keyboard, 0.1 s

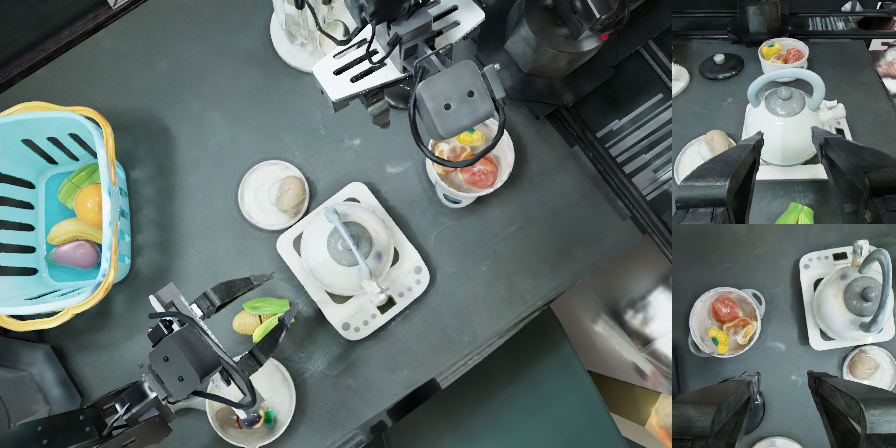R 68 488 190, 16 95 -27, -87 2 -49, 35. L -64 537 -4, 73 32 60, 63 0 -78, 36. Camera 703, 0 99 14, 100 0 0

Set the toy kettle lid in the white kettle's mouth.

esc
